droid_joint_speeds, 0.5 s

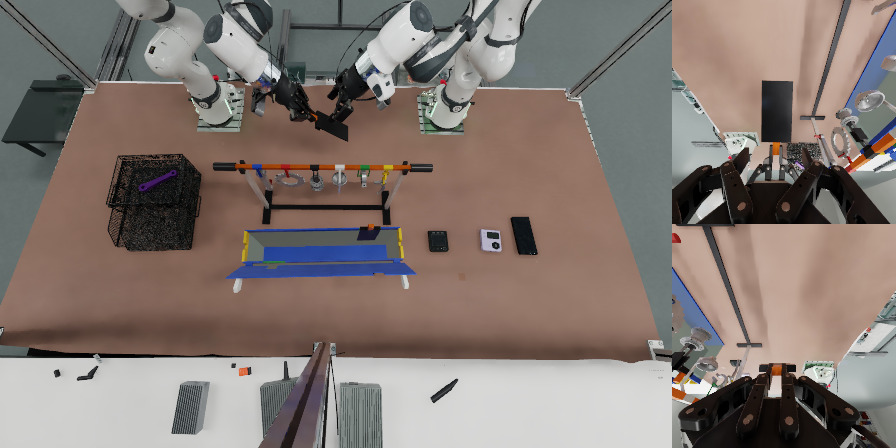R joints 70 -21 -11 -147 34 154 121, 257 -56 318, 0 58 -82, -100 1 0, 17. L joints -68 -14 9 -136 -33 149 -127, 261 3 353, 0 -58 -82, 100 0 0, 84. Camera 868 27 1050, -31 0 -95, -1 100 0

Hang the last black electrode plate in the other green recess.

[0.00, 0.00, 0.00, 0.00, -0.01, 0.00, 0.01, 0.99, -0.01, 0.00, 0.00, 0.00, 0.00, 0.00, 0.00, 0.04]
